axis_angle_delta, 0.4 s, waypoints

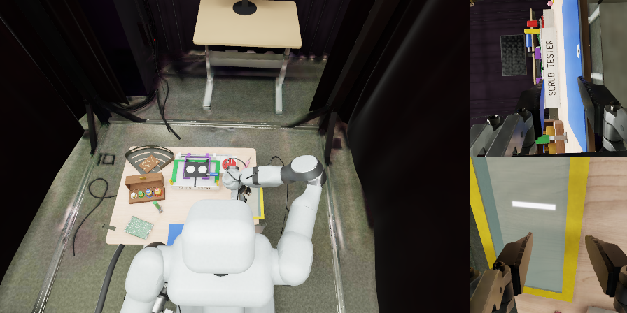R 428 -90 41, 18 -20 -96, -2 98 -21, 49. L 91 222 29, 95 -32 -4, -5 -2 -100, 29. Camera -104 -27 1366, 51 0 -86, 3 -100 2

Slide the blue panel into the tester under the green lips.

right position: 0.0 0.2 1.1; rotation: -0.84 0.41 0.34 0.1; gripper: 5.0
left position: 0.2 0.1 -0.2; rotation: 0.36 -0.93 -0.03 2.6; gripper: 3.0
